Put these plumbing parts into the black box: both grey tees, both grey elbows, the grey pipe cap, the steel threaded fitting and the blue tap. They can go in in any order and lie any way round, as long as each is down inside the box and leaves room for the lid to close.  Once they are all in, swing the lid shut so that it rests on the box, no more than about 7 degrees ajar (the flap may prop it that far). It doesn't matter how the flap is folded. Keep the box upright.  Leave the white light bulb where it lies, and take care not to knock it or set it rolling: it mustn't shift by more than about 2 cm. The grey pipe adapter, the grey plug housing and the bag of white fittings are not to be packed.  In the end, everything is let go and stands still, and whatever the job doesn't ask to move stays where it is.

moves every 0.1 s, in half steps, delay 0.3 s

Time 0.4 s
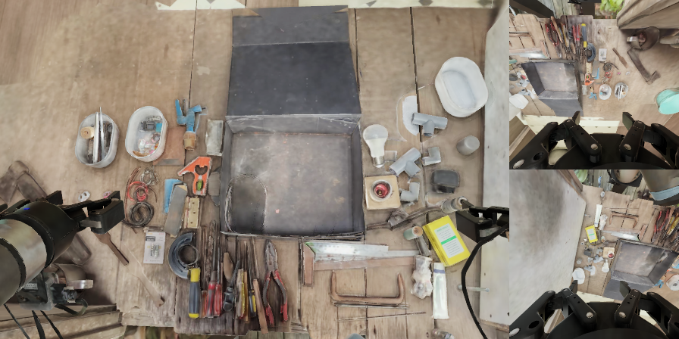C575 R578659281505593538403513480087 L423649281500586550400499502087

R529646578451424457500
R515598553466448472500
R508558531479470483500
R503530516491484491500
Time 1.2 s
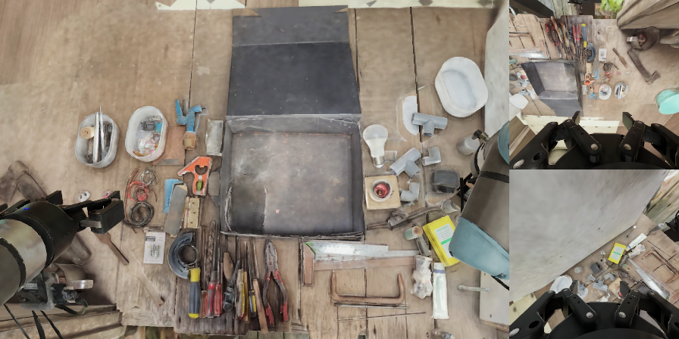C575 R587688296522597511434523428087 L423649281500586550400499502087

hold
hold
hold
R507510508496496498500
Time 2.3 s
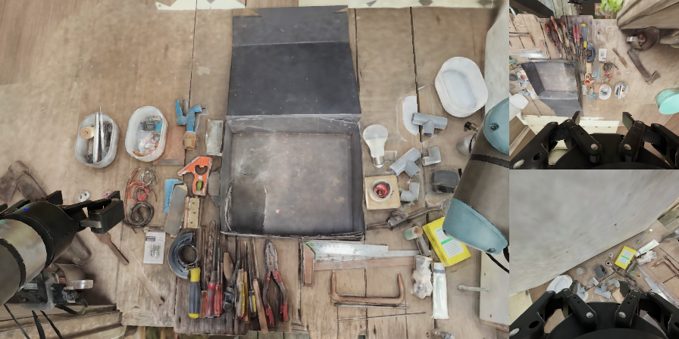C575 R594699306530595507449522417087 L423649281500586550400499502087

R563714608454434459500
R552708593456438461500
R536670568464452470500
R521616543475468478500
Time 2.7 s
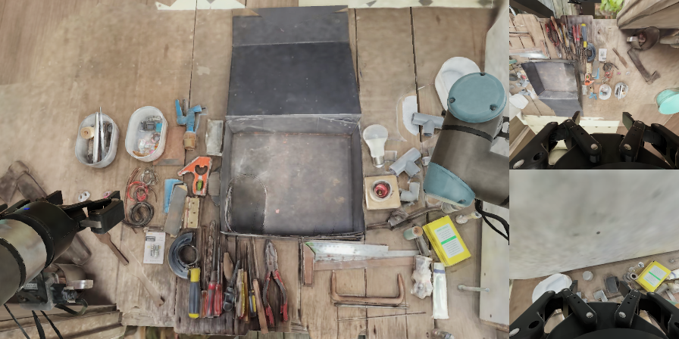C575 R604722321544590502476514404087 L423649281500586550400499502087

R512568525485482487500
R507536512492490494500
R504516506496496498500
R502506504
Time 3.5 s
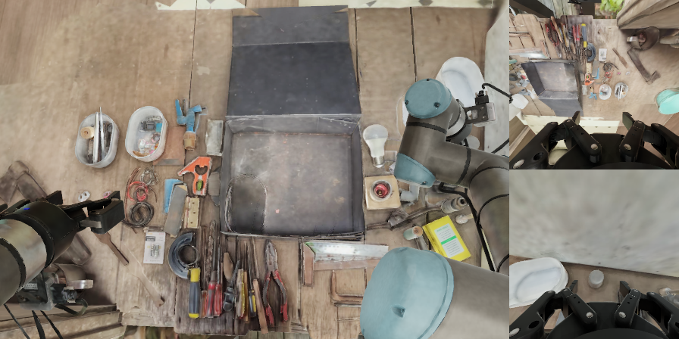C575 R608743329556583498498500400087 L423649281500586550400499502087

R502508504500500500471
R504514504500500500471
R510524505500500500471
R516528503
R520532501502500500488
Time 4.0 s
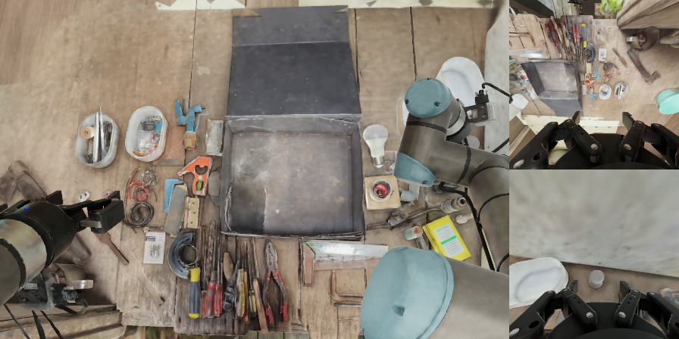C575 R608743330556583498498499400087 L423649281500586550400499502087

R524534502
R524536500
R524538498
R522534497
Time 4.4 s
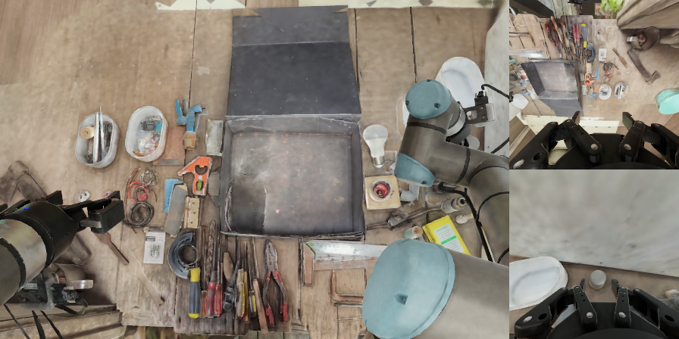C575 R610747330556583499498500400058 L423649281500586550400499502087

R518528497
R514520497
R508514499
R506508498500500500462
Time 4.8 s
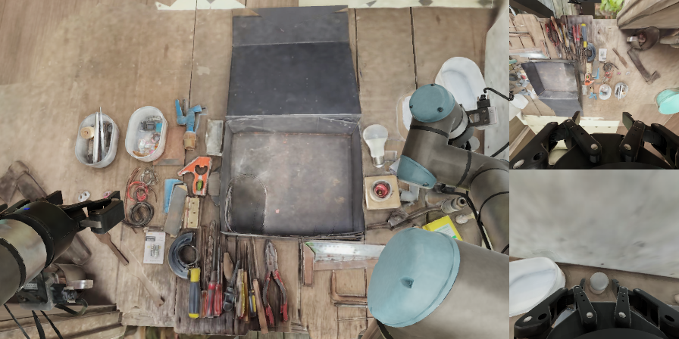C575 R612751330556583499498500400059 L423649281500586550400499502087

R502506498500500500462
R502504498500500500462
hold
R502502498500500500478
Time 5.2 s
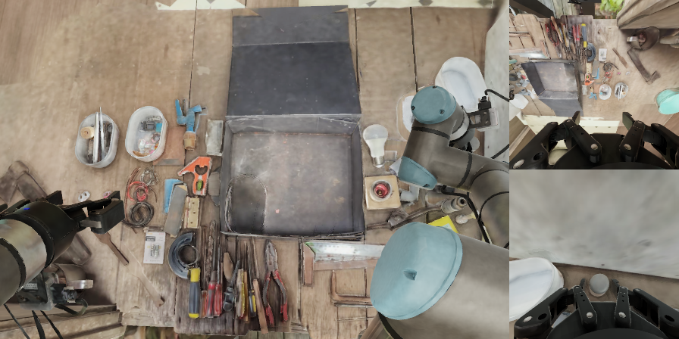C575 R614752330556583499498500400059 L423649281500586550400499502087

R502502498500500500481
R500502498500500500481
R500502498498500500481
hold
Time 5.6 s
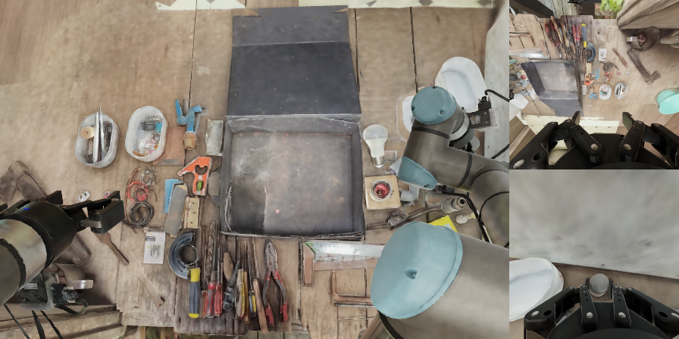C575 R614753330556583499498500400039 L423649281500586550400499502087

hold
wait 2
R498488498
R498476498
R498466498
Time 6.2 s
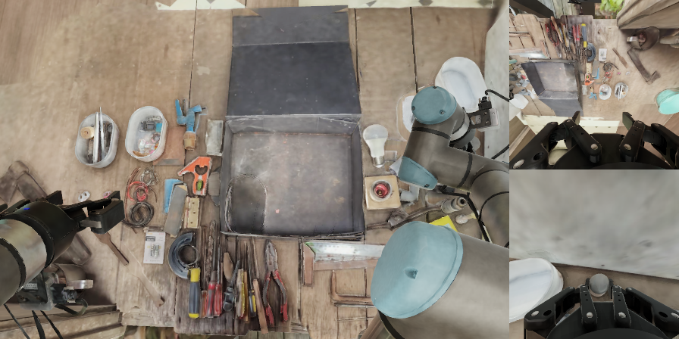C575 R614753330556583499498500400039 L423649281500586550400499502087

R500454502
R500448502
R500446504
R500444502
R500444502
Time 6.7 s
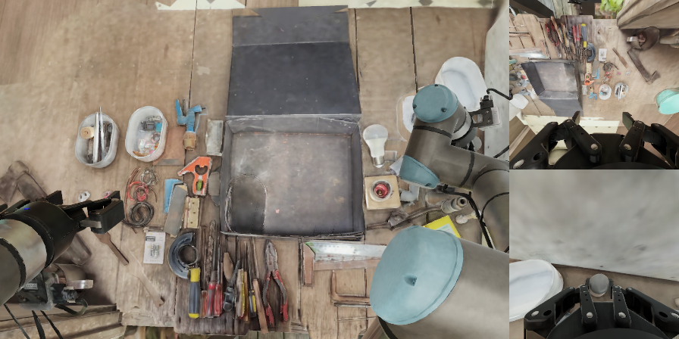C575 R614750330556583498498499400039 L423649281500586550400499502087

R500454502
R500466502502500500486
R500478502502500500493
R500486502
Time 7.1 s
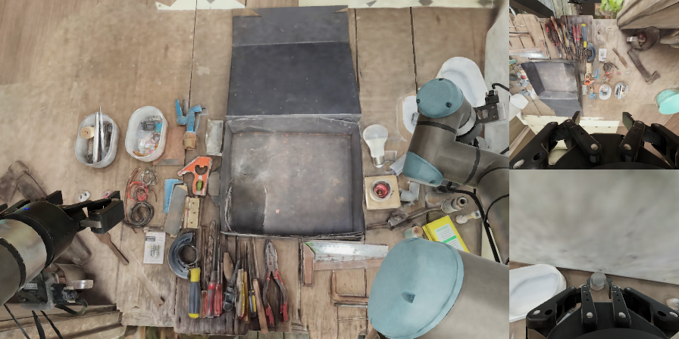C575 R614744330556583498498499400031 L423649281500586550400499502087

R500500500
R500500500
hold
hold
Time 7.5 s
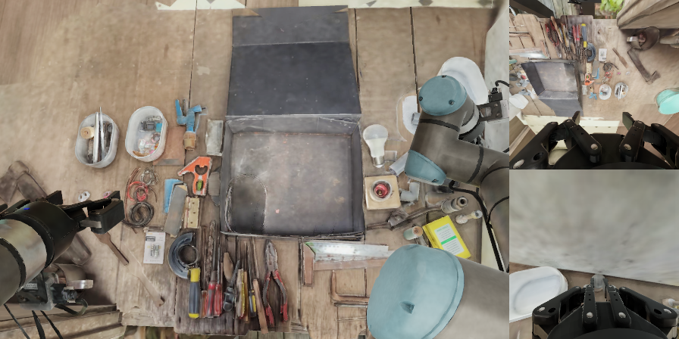C575 R614741330556583498498499400021 L423649281500586550400499502087

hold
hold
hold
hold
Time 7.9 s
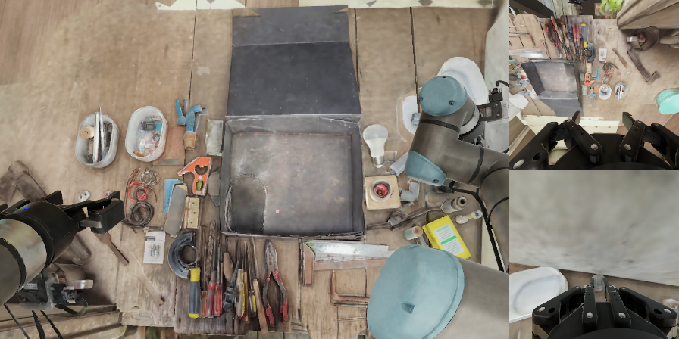C575 R614741330556583499498500400021 L423649281500586550400499502087

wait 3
R496502500498500500538
R494502502498500500538
R492504501498500500538
R492504501500500500537
R492504503500500500522
R492502503500500500506
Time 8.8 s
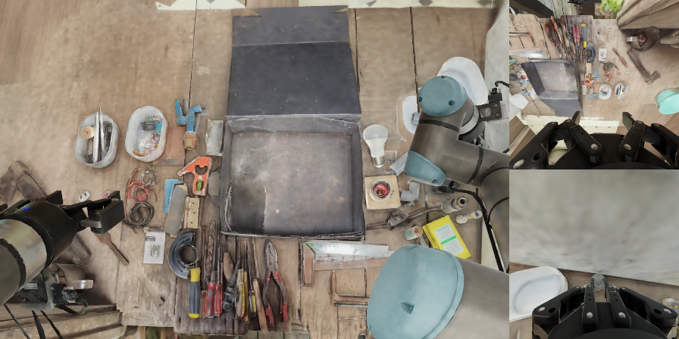C575 R614741330556583498498500400029 L423649281500586550400499502087

R492504501
R492504501
R492504501
R492504501
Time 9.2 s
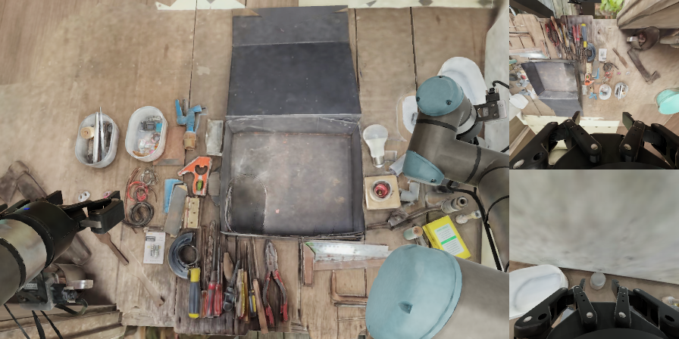C575 R612742330556583498498499400059 L423649281500586550400499502087

R492504501
R492504501
R492504501
R492504501
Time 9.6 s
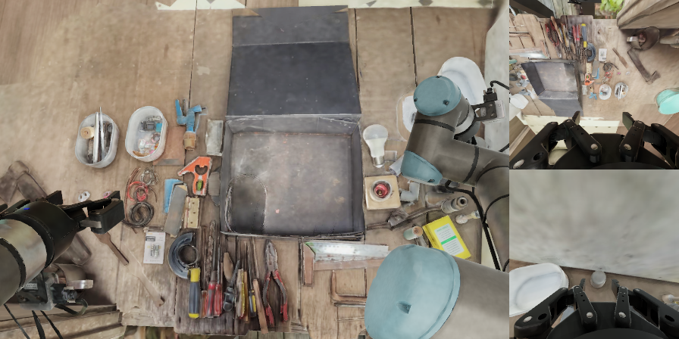C575 R612742330556583498498500400059 L423649281500586550400499502087

R494504502
R496502502
hold
hold
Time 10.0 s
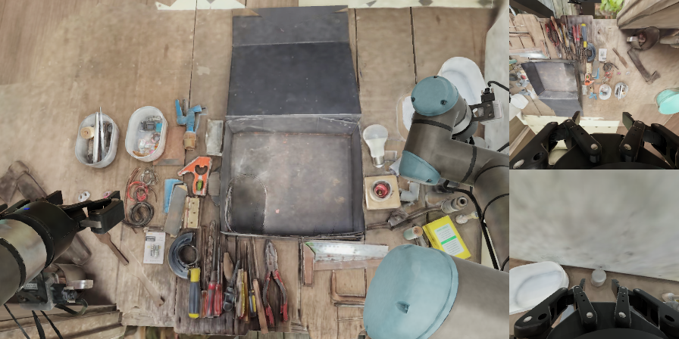C575 R611743330556583498498499400059 L423649281500586550400499502087

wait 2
R506510498
R514518495
R514518495
R518524493
R520530493
R522534495
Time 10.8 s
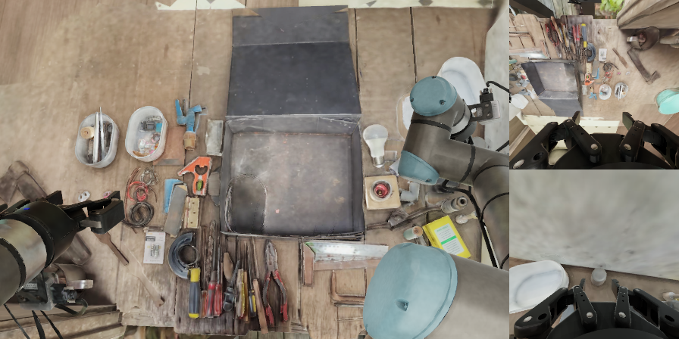C575 R611744330556583498498499400059 L423649281500586550400499502087

R524536496
R524538498
R524538498
R520532497
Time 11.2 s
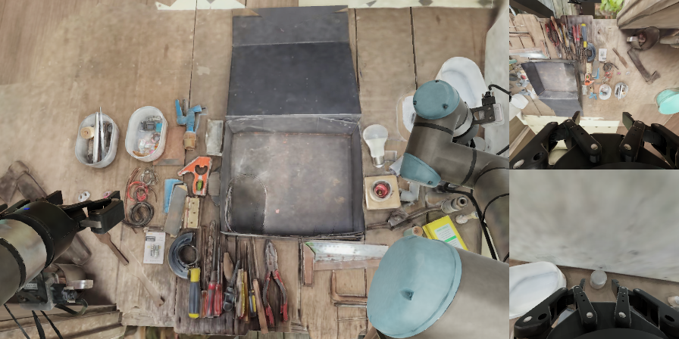C575 R613747330556583498498499400059 L423649281500586550400499502087

R518528497
R512520497
R508514499
R506508498500500500462
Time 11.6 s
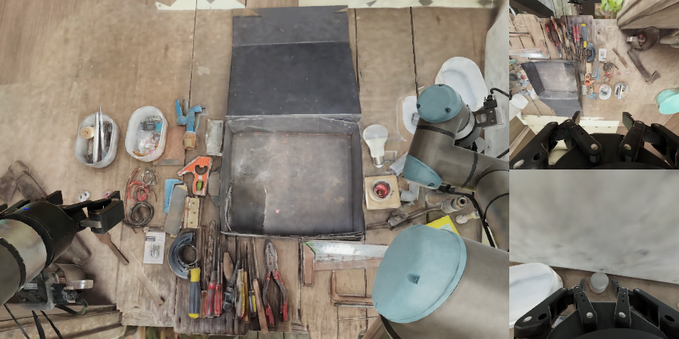C575 R616751330556583498498499400059 L423649281500586550400499502087

R502506498500500500462
R502504498500500500462
hold
R502502498500500500478
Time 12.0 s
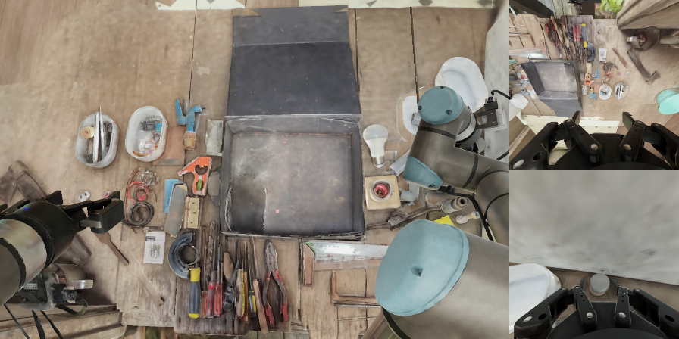C575 R617753330556583498498499400059 L423649281500586550400499502087

R500502498500500500481
R500502498500500500481
R500502498500500500481
hold
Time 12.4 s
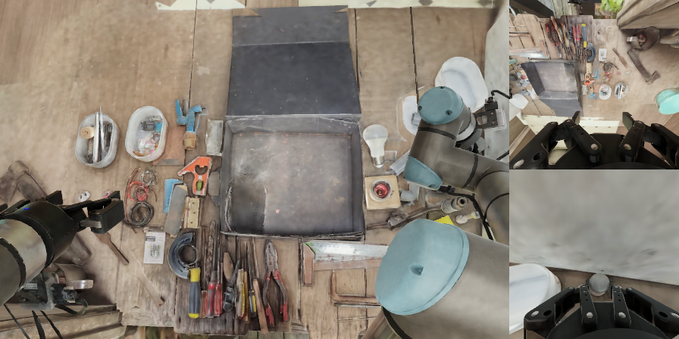C575 R617753330556583499498500400039 L423649281500586550400499502087

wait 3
R498490498
R498478500
R496466500
R496454504
R496448506
R494444508
R494444508
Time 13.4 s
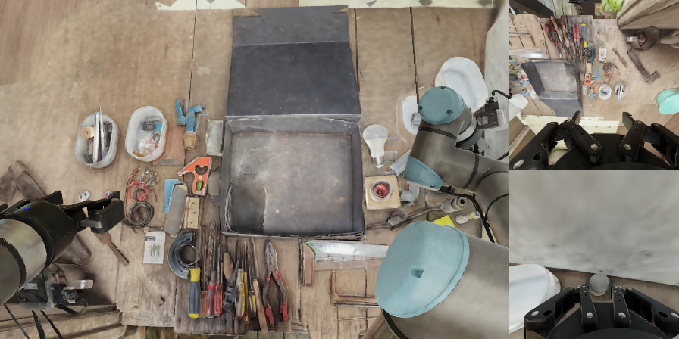C575 R617751329556583498498499400039 L423649281500586550400499502087

R494444508
R496454506
R498466506
R498476504
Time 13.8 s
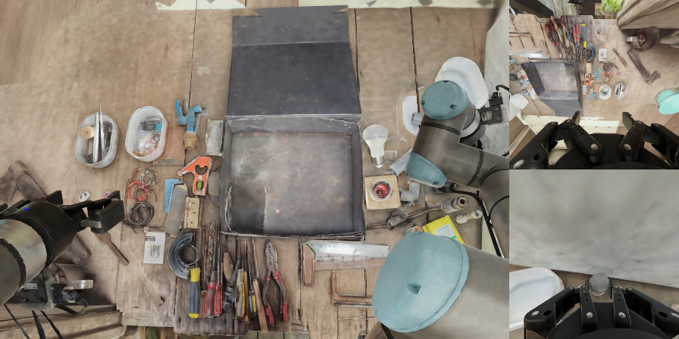C575 R616746330556583498498499400039 L423649281500586550400499502087

R498484504
R498488504
R500490504
R500492504
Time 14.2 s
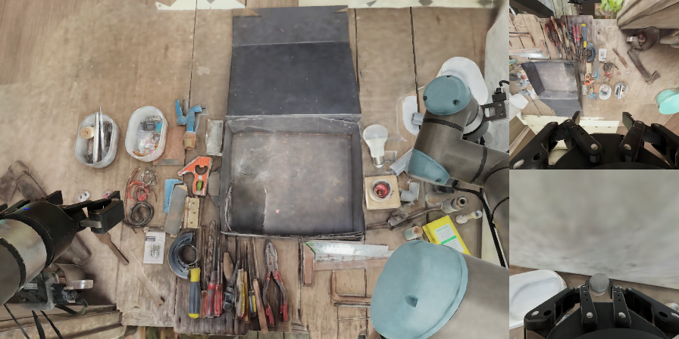C575 R616742330556583498498499400039 L423649281500586550400499502087

R500494504
R500494502
R500496502
R500496502
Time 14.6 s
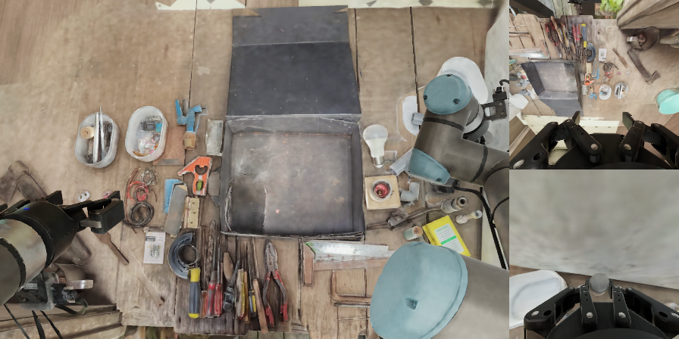C575 R616741330556583498498499400039 L423649281500586550400499502087

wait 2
R480494507
R427484517
R352468527500500504490
R268448529
R294454523
R243438510
R306452502
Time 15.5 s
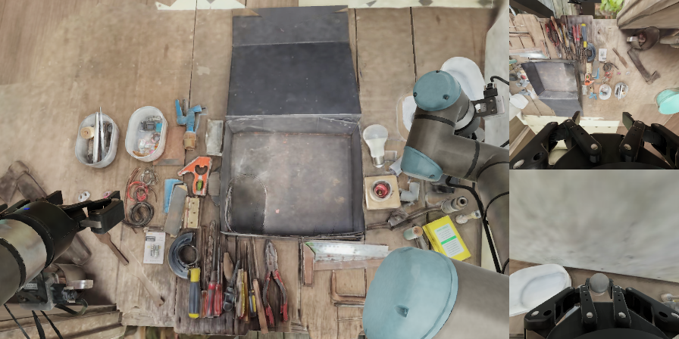C575 R605739333555583498498499400039 L423649281500586550400499502087

R259436483
R228422459
R276436460
R267428441500500498490
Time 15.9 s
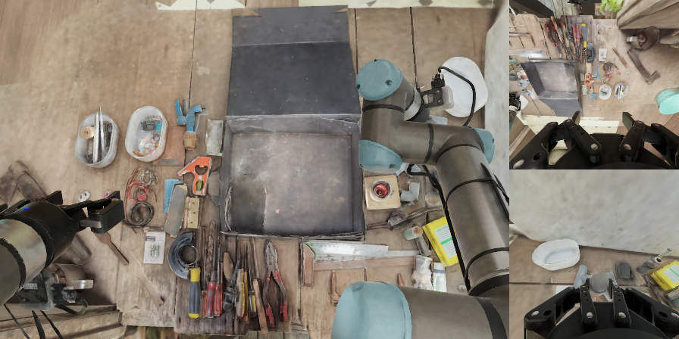C575 R580733334554584498498499400039 L423649281500586550400499502087

R290432433500500496490
R326440437
R377456452
R426472467
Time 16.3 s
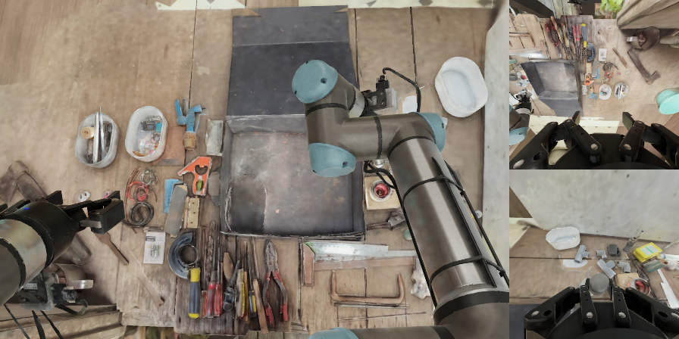C575 R551724330554584498498499400039 L423649281500586550400499502087

R463486482
R483494491
R492496496
R496498498
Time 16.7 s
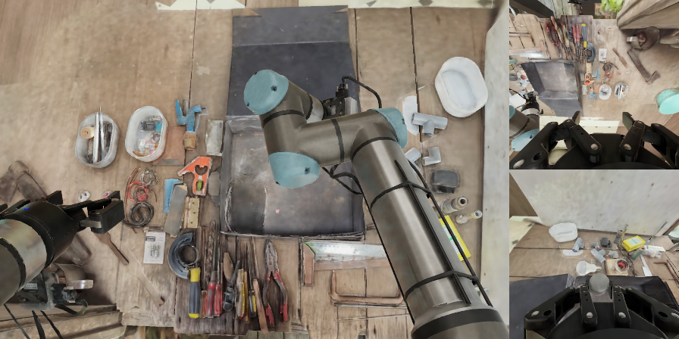C575 R534719324556583498498499400039 L423649281500586550400499502087

hold
hold
hold
R496542502
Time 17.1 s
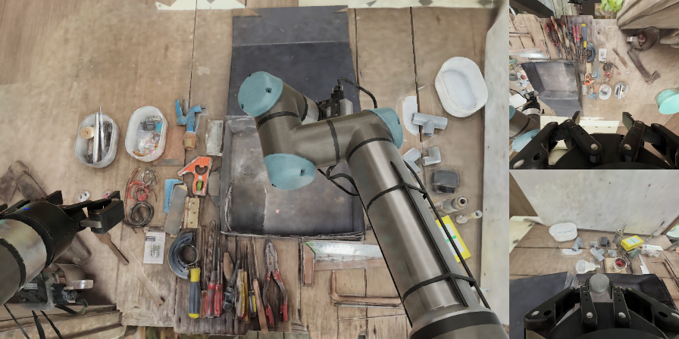C575 R533718323556583498498499400039 L423649281500586550400499502087

R490632499
R487718487
R489700485
R489692477
R493630480
R497584484
R499548488
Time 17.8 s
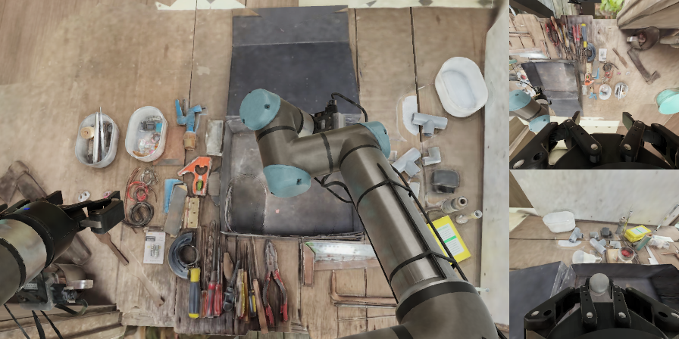C575 R531739322556583499498500400039 L423649281500586550400499502087

R501526492
R500516496
R500510496
R500508498
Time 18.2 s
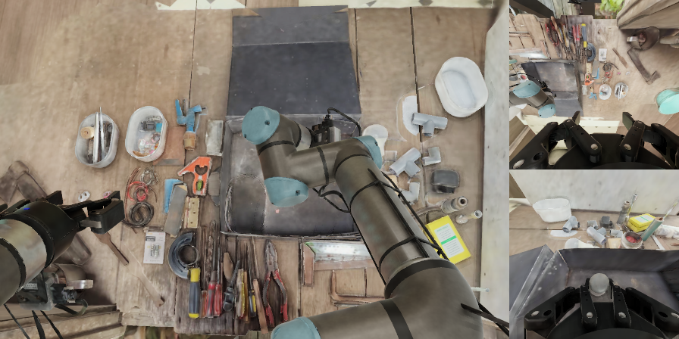C575 R531748321556583499498500400039 L423649281500586550400499502087

R500504498
hold
hold
hold
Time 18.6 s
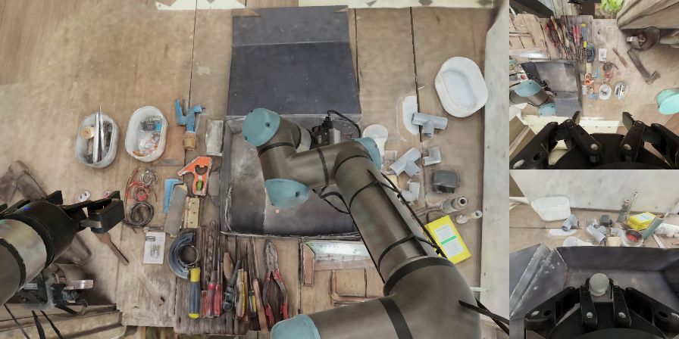C575 R531750320556583498498500400039 L423649281500586550400499502087

R498500500500500500514
R496496500500500500514
R496496500500500500514
R498496500500500500514
R498496500500500500507
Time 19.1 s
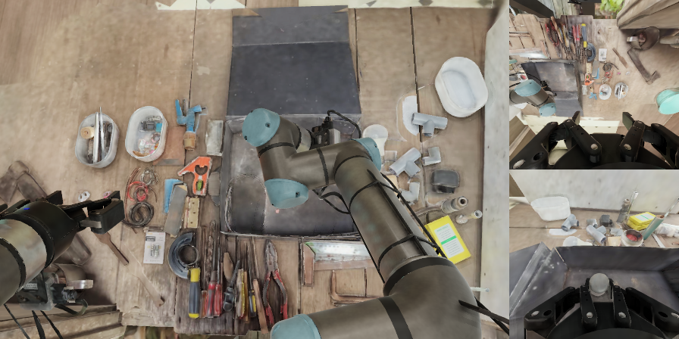C575 R531750320556583498498500400039 L423649281500586550400499502087

R500496502
R500496502
R500496502
R500496502
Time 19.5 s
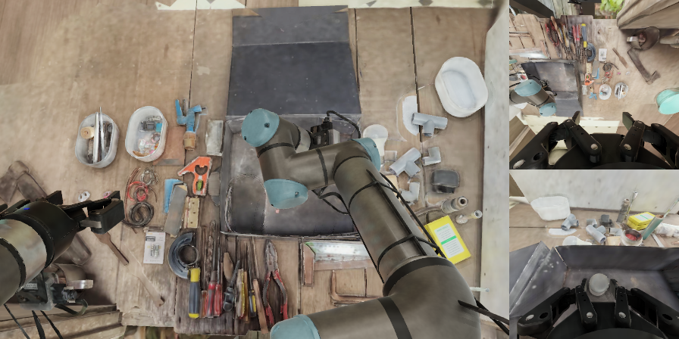C575 R530750320556583498498499400053 L423649281500586550400499502087

R500496502
R500496502
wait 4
R510448499
R529352490
R539304480
R535328482
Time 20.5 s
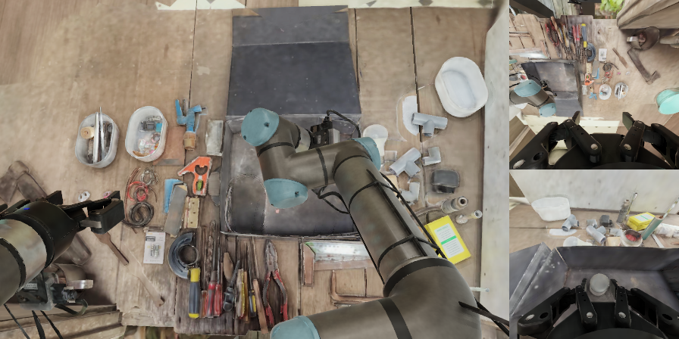C575 R530749320556583498498500400053 L423649281500586550400499502087

R527376484
R517430489
R508466495
R504484498
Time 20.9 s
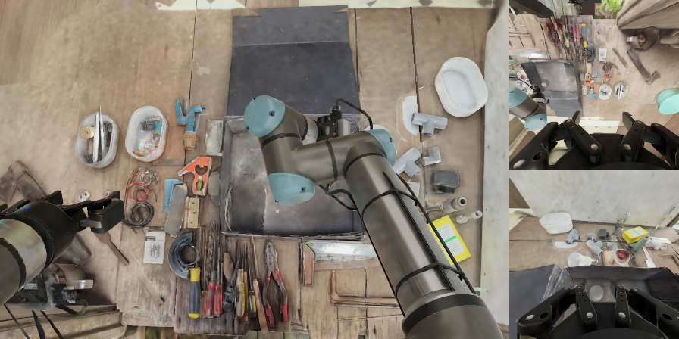C575 R534731319556583498498500400053 L423649281500586550400499502087

R502494498
hold
hold
hold
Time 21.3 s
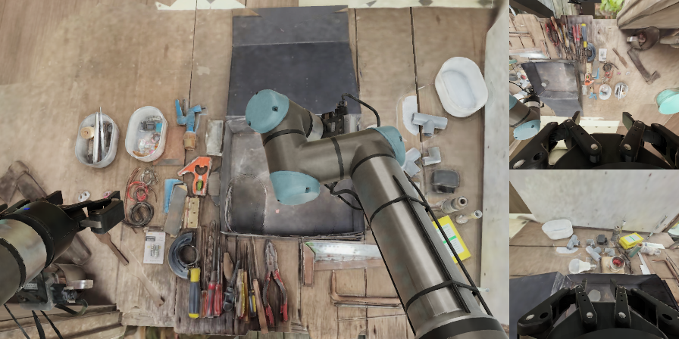C575 R535724318556583498498500400053 L423649281500586550400499502087

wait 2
R520504497500506500500
R569512490500522502500
R634522476502546504500
R701534455502572506500
R751544428504592506500
R706536437502578504500
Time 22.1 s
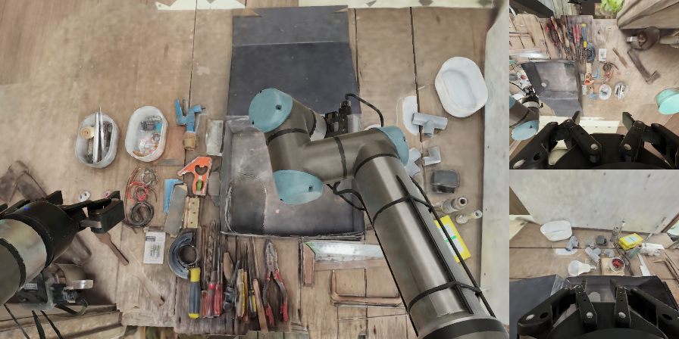C575 R538725317555583497495500400053 L423649281500586550400499502087

R714538415502584504500
R705536403502586504500
R693534396502584504500
R658528408502570504500
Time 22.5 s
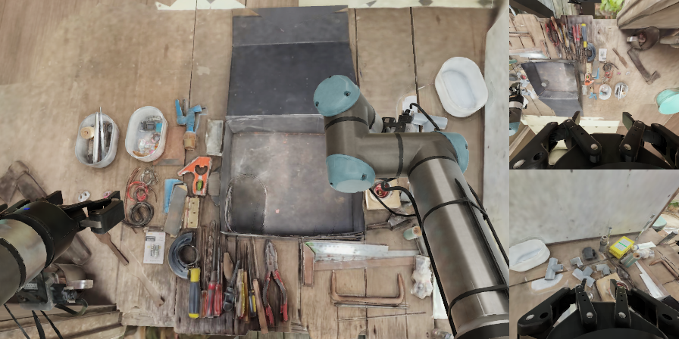C575 R564729311550584481463500407053 L423649281500586550400499502087

R606520433502550502500
R563512458502530502500
R531508478500516500500
R515504489500508500500
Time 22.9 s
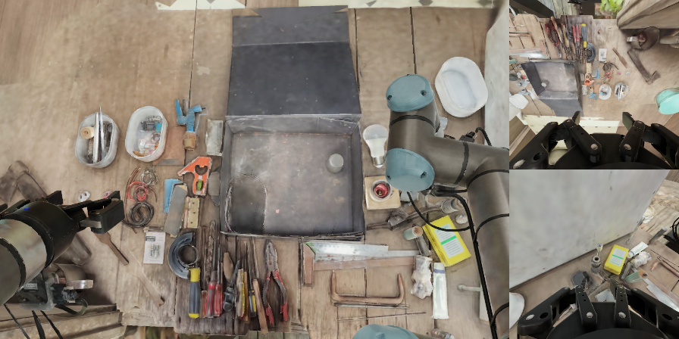C575 R587733300540585466435500424053 L423649281500586550400499502087

R504502494
hold
hold
hold
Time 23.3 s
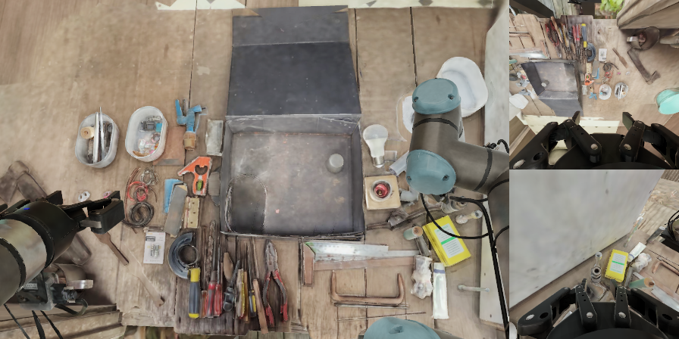C575 R593734296536586463428500430053 L423649281500586550400499502087

hold
R506506500500500500495
R512510501500500500495
R516520497500500500495
R518528493
R519536487
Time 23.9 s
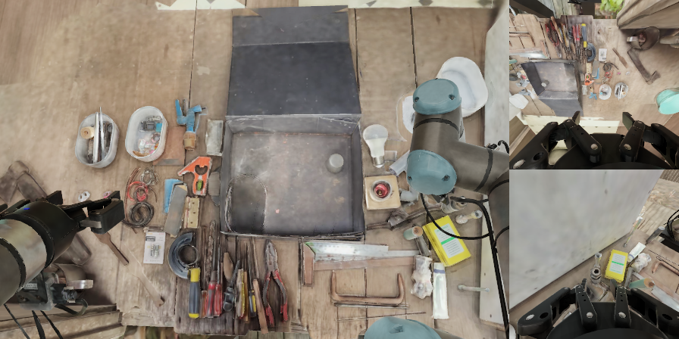C575 R593734296536585462428500431053 L423649281500586550400499502087

R519540485
R519542483
R519542483
R519542483
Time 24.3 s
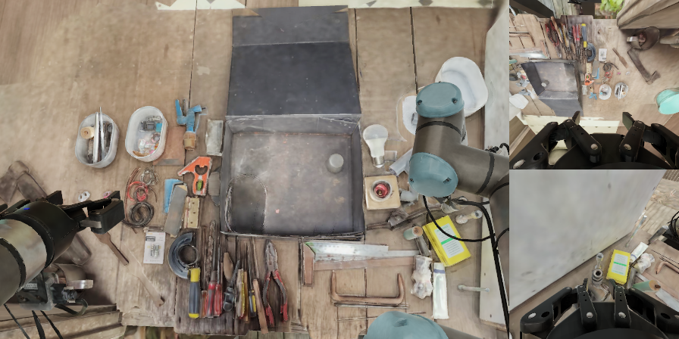C575 R595737295536586463428500431047 L423649281500586550400499502087

R519544483
R515536485
R513530487
R509522491
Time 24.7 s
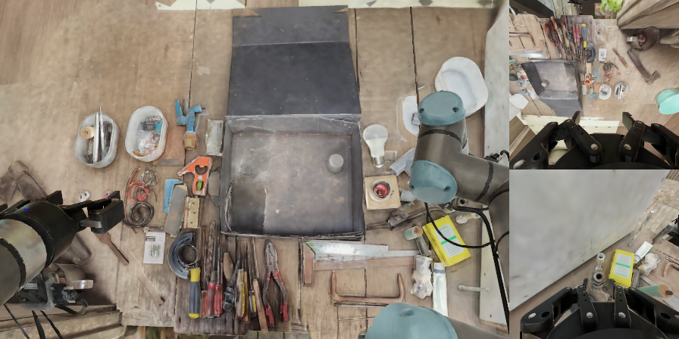C575 R597742293536586463428500431047 L423649281500586550400499502087

R506516494
R504510496500500500466
R502506498500500500466
R502504500500500500466
